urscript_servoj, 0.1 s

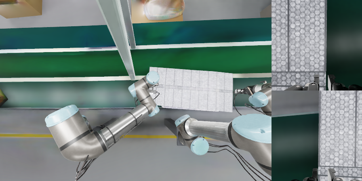R joints 29 -75 112 -128 -90 -56, 368 -779 71, 0 0 -100, 9 100 0, 21. L joints 31 -64 97 -123 -90 -53, 436 -68 71, 0 0 -100, 8 100 0, 18. Camera 306 2 985, 9 5 -99, -1 -100 -5
servoj([0.5060, -1.3038, 1.9601, -2.2291, -1.5732, -0.9732]) # right
rq_move(195) # right
servoj([0.5489, -1.1179, 1.6881, -2.1390, -1.5733, -0.9314]) # left
rq_move(203) # left

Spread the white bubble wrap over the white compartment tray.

servoj([0.5059, -1.3170, 1.9445, -2.2005, -1.5732, -0.9734]) # right
rq_move(81) # right
servoj([0.5478, -1.1304, 1.6762, -2.1141, -1.5733, -0.9327]) # left
rq_move(85) # left
